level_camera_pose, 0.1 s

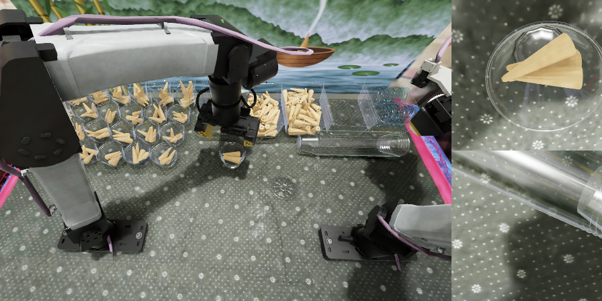R 408 362 277, -10 97 21, 92 1 40, 19. L -3 423 296, 2 100 1, 96 -1 -26, 85. Camera 552, -2 85 52, 100 2 0
R602591319490597521592501540019 L499606324502600501596499474085

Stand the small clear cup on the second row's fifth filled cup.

R602590320490597523591500541020 L501608324500600500597500475084
